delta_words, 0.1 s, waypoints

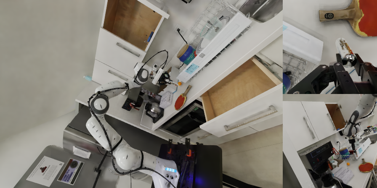R -96 342 999, 3 99 14, -100 2 5, 26. Camera 512, -30 16 94, 46 89 0

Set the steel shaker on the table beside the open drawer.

R right 22 down 19 near 55 tipnear 1 ccw 5 close 26
